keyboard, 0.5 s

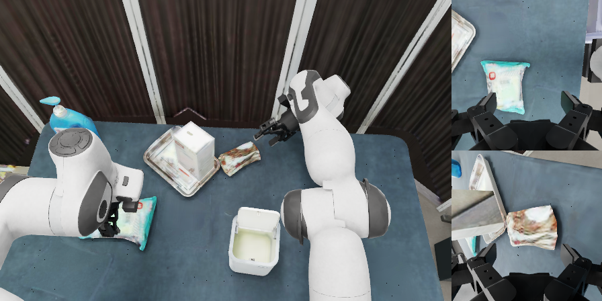R 147 1036 630, -69 69 -22, 67 72 19, 85. L -253 816 284, -1 100 -3, -6 -3 -100, 85. Camera 1129, 1 87 49, 100 -1 0

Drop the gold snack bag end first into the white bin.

R> r1
